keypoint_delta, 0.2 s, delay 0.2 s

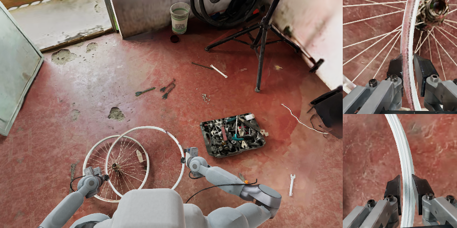R 75 1353 355, -22 91 36, 97 22 5, 16. L -423 1350 227, 2 96 29, 90 -14 42, 14. Camera 1488, 0 89 46, 100 0 0

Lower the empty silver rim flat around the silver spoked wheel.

R433505495513502502482496501 L432508495487502493512497505
